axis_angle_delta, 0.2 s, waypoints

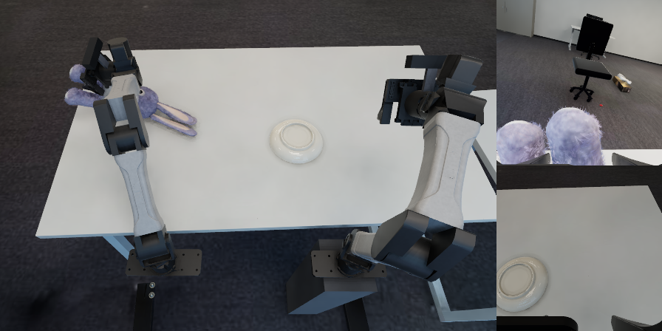R 302 -341 269, 75 -1 -67, -1 -100 0, 74. L 570 559 132, 16 98 -14, 96 -12 26, 72. Camera -184 33 846, 51 -1 -86, 1 -100 1

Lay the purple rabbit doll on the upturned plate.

left position: 0.0 0.0 0.0; rotation: 0.25 -0.92 -0.31 0.1; gripper: 7.1
